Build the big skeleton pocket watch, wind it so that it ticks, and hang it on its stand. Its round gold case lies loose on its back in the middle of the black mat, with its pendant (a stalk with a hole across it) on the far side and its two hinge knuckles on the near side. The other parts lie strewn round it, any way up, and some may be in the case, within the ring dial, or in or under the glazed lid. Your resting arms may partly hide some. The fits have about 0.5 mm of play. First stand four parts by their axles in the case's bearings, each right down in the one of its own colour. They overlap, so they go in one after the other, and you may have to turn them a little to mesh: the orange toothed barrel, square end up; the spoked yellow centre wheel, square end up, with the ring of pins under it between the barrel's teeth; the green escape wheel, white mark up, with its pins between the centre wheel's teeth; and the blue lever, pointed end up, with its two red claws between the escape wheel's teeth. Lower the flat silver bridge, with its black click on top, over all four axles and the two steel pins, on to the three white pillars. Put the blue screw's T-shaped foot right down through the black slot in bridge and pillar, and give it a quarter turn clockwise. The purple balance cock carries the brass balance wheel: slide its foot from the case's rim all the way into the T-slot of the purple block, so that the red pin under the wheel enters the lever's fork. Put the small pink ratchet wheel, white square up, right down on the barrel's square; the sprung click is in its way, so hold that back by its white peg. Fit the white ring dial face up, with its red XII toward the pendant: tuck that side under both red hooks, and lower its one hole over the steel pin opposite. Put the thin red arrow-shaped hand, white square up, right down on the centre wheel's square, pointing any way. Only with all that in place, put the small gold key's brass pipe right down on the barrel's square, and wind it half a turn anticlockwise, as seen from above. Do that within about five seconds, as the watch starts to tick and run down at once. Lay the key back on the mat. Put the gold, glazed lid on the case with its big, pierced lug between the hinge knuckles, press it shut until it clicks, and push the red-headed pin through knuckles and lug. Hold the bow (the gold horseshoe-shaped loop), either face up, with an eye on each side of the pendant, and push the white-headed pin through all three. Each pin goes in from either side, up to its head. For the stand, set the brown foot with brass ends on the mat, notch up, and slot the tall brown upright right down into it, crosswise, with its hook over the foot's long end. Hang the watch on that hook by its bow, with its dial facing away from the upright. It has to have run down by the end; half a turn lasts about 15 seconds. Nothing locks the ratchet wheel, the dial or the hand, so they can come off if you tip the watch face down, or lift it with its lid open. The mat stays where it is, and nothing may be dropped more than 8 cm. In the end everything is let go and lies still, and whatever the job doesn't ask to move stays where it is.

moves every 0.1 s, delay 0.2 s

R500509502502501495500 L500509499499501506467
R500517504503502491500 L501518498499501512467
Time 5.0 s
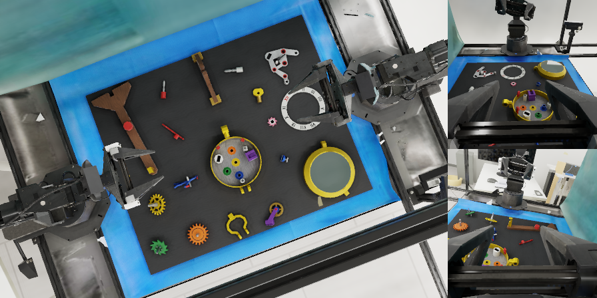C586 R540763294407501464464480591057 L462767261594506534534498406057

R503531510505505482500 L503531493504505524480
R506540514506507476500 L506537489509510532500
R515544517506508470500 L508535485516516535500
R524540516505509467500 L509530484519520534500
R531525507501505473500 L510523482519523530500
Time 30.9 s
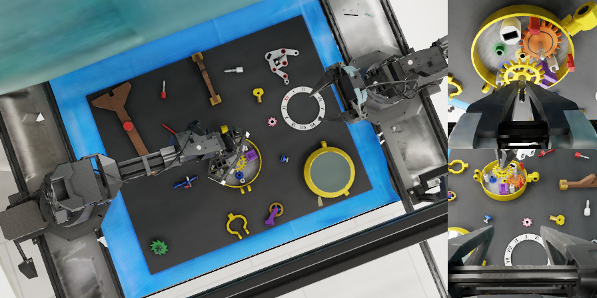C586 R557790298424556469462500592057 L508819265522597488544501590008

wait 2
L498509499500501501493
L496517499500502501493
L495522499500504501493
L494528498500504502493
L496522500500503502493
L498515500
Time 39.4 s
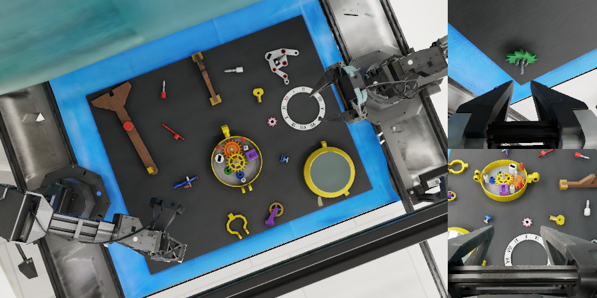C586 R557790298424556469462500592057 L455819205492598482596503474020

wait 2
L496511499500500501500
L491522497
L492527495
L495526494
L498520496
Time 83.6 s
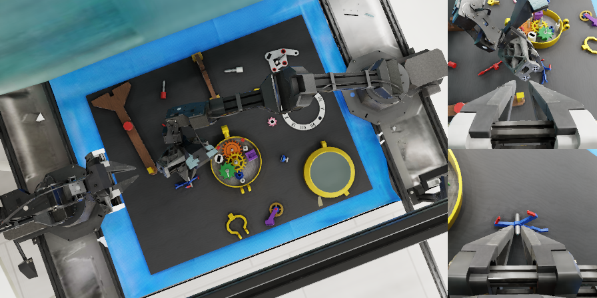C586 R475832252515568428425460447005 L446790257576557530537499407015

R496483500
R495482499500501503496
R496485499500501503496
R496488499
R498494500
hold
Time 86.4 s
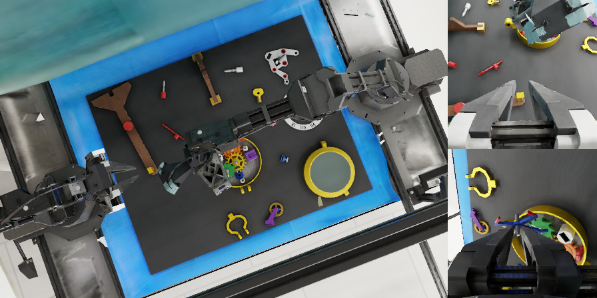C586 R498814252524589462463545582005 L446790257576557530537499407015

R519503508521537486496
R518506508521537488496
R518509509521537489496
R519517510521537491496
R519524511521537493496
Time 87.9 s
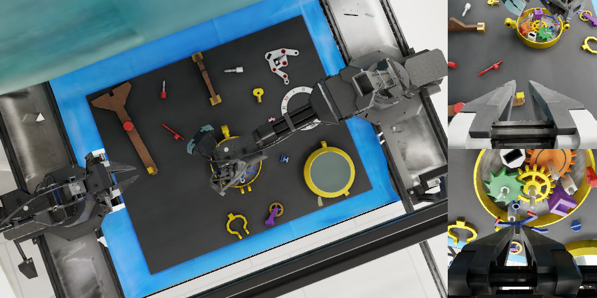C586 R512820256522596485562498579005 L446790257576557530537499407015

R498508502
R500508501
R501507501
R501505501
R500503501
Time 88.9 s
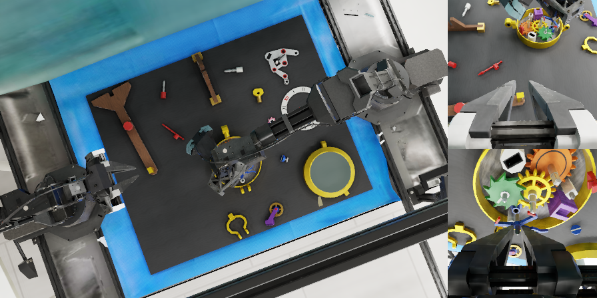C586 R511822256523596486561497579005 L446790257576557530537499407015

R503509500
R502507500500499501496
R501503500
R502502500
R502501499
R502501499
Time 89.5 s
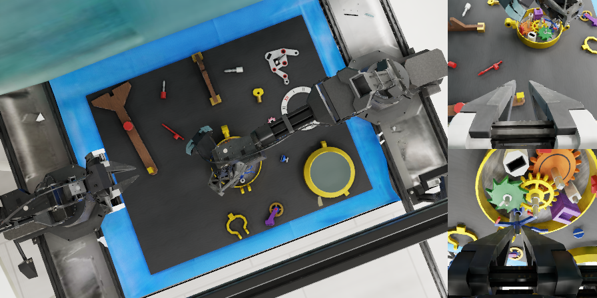C586 R511824256521597486561499579005 L446790257576557530537499407015

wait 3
R501502500
R501503500
R501505501
R502505501
R503507502500499498496
R504507502
R503509502
R503511502
R503513501
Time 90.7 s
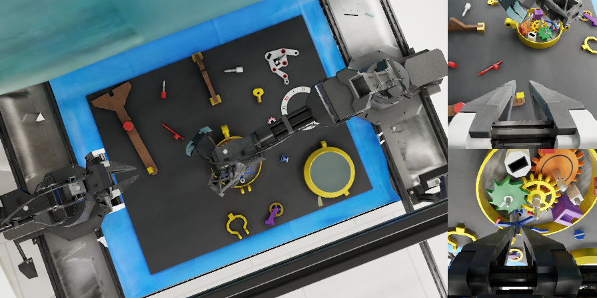C586 R511824256521597486560499580005 L446790257576557530537499407015

R502516501
R502516501
R502515500
R502515501
R503516501
R503516501
R502515501
R502516501
R502516501
R502516501
R502515501
R502516501
R502516501
R502515501
R502512501
R502509501501501499496
R501506500
R501503500500500500496
R501500500
R501498500500501501496
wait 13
R504500502500500500496
R508502504
R506500503
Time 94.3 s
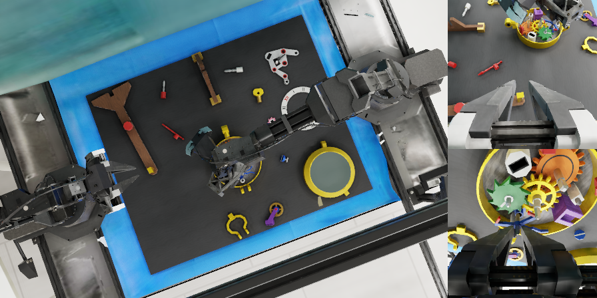C586 R511824256521597485561500580005 L446790257576557530537499407015

R503498501500499500496
R500496500
R501496500
R500496500
R500496500
R501496500
R501496500
R500496500
R500496500
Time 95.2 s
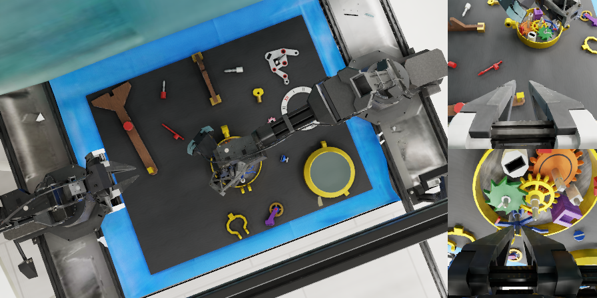C586 R511825256520597485561500580005 L446790257576557530537499407015

R500496500
R500496500
R499497500
R499497500
hold
hold
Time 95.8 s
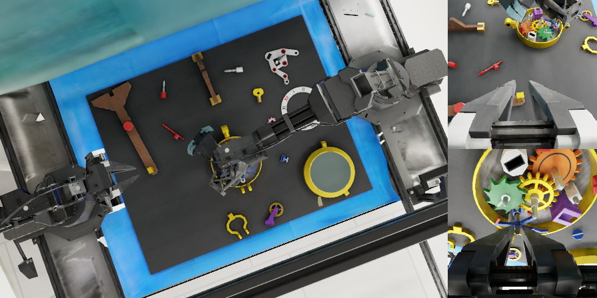C586 R512824256521597485560500580005 L446790257576557530537499407015

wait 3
R500502500
R500504501
R501505501500500499496
R503506501
R503508501501500497496
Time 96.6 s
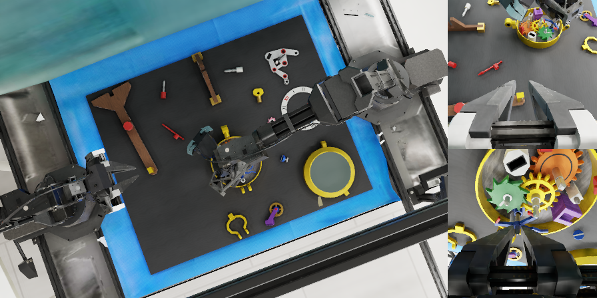C586 R511824256520597484560501580005 L446790257576557530537499407015

R503509502501501497496
R502510501
R501512501
R500515500
R499517501
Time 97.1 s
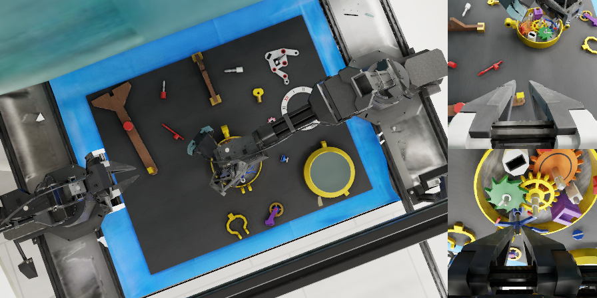C586 R511824256520597484560501580005 L446790257576557530537499407015

R500517500
R500516500
R500516501
R500516501
R500516501
R500516501
R500514501
R501507501
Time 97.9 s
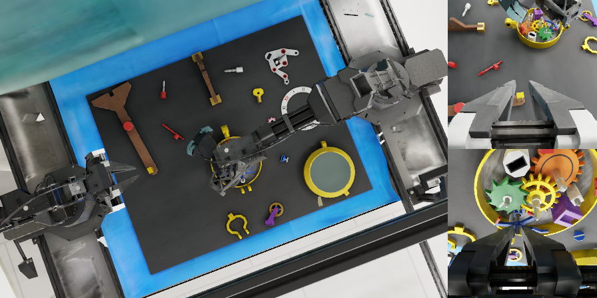C586 R511827256521597485560500580005 L446790257576557530537499407015

R501504501
hold
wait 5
R501501500500500500514
R501501500500500500514
R501501500500500500510
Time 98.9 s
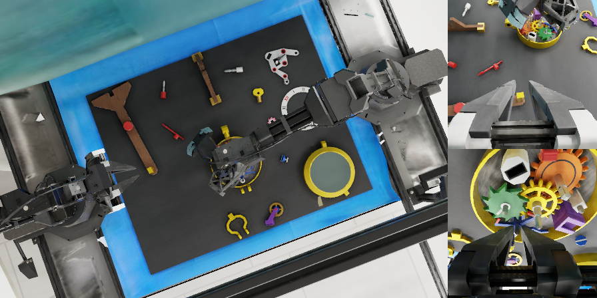C586 R511828256522596485560499580008 L446790257576557530537499407015

R500498500
R500498500
R500498500
R498489502499500502500
R496480503499501503500
R497473513500503503511
R497468523500505503511
R499468545502512504506
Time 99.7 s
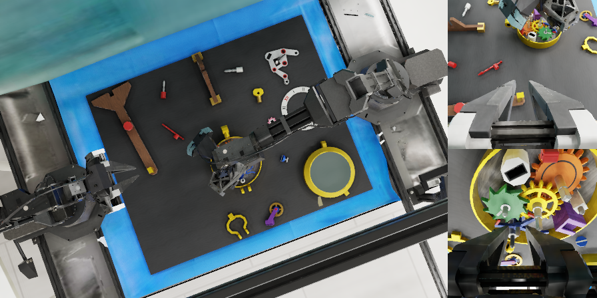C586 R511827256521597485560499580022 L446790257576557530537499407015

R502471563505518505500
R508476573506521506500
R514480575506521506500
R523486573507521505500
R529491571507522504500
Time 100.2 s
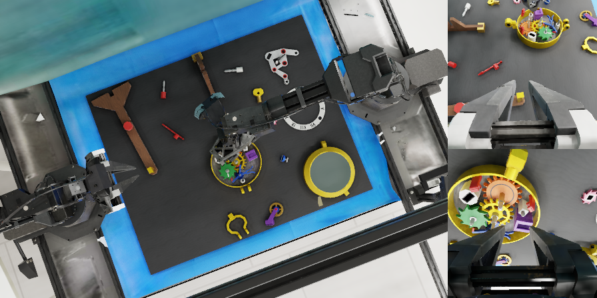C586 R514817281513598487578498563028 L446790257576557530537499407015

R536497567507522504500
R542501565507521504500
R548507559507520504500
R552512554507520503500
R548516543506517502500
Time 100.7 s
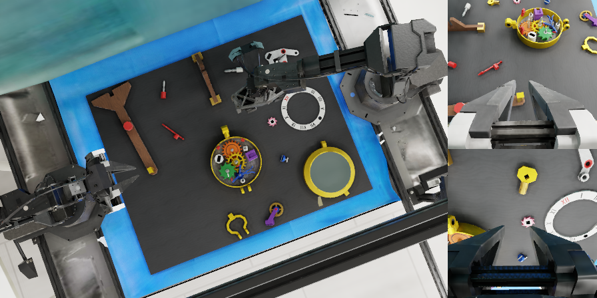C586 R529817311504600494594498534028 L446790257576557530537499407015

R544518535505515502500
R532518522504510501500
R523517514503506500500
R509510508501503500500
R500503505501502501500
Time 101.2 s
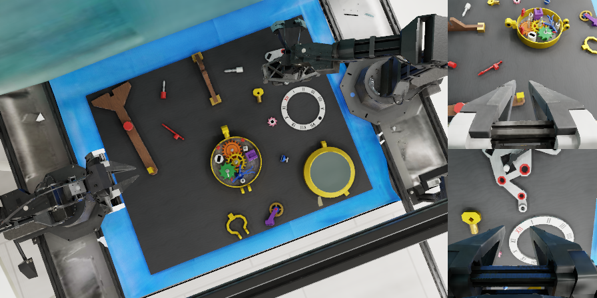C586 R545823325500600499599500514028 L446790257576557530537499407015

R498501504
R499501502
R499501502
R499501502
R500500502
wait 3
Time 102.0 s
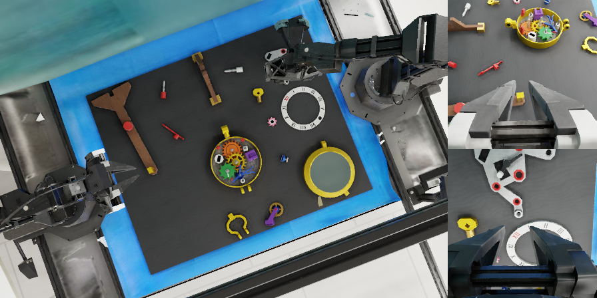C586 R545824325499600500599501513028 L446790257576557530537499407015

R503512500
R507524499500501498500
R508531499500501497500
R507531499
R505526499
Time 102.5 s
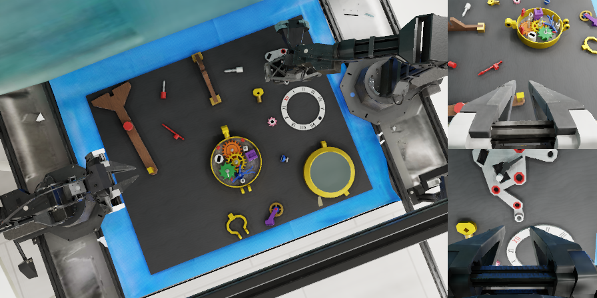C586 R545828326499600500599501512028 L446790257576557530537499407015

R504521499
R501512499500500499500
R500506500
R502504499
R502503499
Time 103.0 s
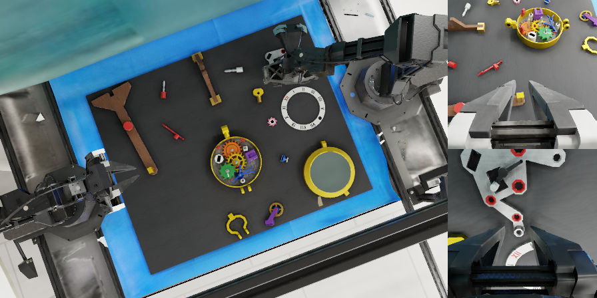C586 R545835326498600501599501511028 L446790257576557530537499407015

R501503499
R501503499
R501503499
R501503499
R502502499
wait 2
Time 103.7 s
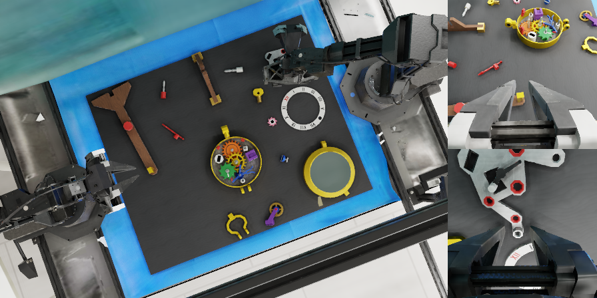C586 R545836326500600501599500511028 L446790257576557530537499407015

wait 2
R500500500500500500472
R500500500500500500472
R500500500500500500486
R500500500500500500487
R500500500500500500487
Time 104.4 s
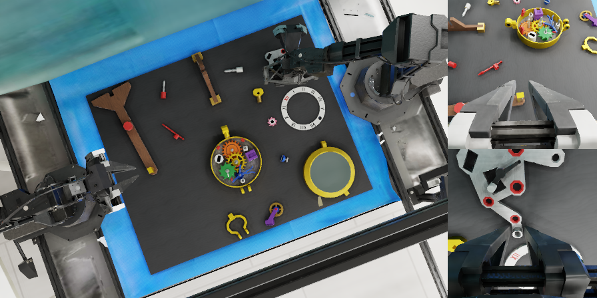C586 R545836326500600501599500511014 L446790257576557530537499407015

R500500500500500500487
R500495500500500501490
R500489500500500502490
R499485500500500503490
R498484500500500504490
R498488500500500503490
R499493500
R499495500
R499496500
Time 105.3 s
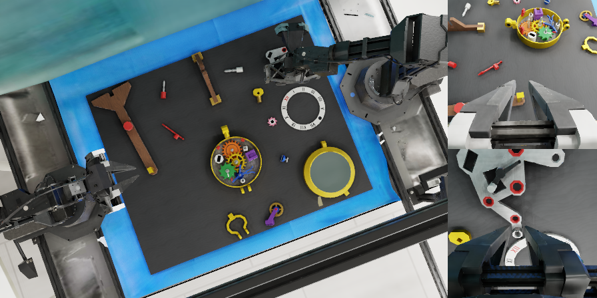C586 R545832326498600501599502511014 L446790257576557530537499407015

R499496500
R499496500
R499497500
hold
hold
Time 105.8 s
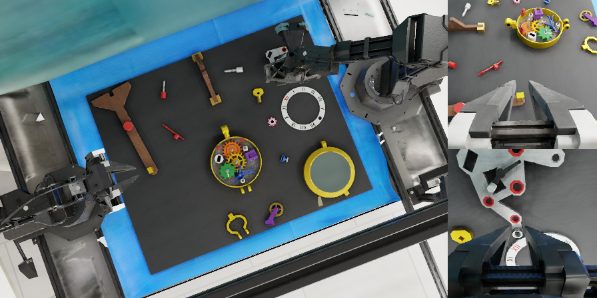C586 R545831326497600501599503511014 L446790257576557530537499407015

hold
R489491496500499501490
R479483492500498502490
R462476477500496502490
R451473465500495501490
R448476451500493500490
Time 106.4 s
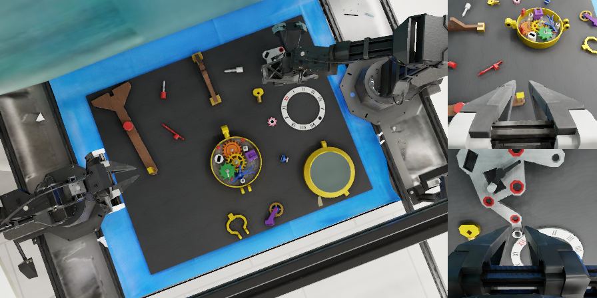C586 R541828324496600500599504512014 L446790257576557530537499407015

R450479444500493499490
R454483437500493499490
R458486433500493499490
R466490429500493499490
R471491427500493499490
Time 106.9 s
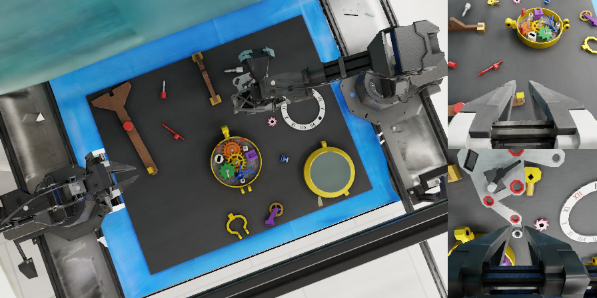C586 R520817298496600499597504522014 L446790257576557530537499407015

R479494423500493500490
R484497423500494500488
R491501430500494500488
R496504438500495500488
R498507457
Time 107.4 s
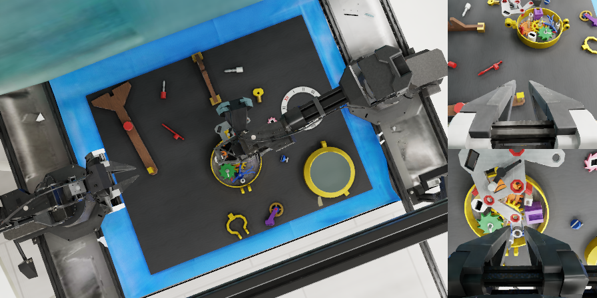C586 R512815265498600498595502532012 L446790257576557530537499407015

R498509471500498500490
R499507487
R500505497501501500490
hold
hold
